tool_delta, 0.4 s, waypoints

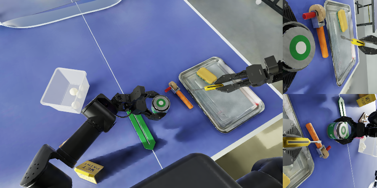R 359 639 350, -79 61 0, -6 -8 100, 22. L 108 730 287, 85 50 17, 19 0 -98, 89. Camera 756, 0 90 43, 100 0 0

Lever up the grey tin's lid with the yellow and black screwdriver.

R420442439459508536485 L500500500501499499485
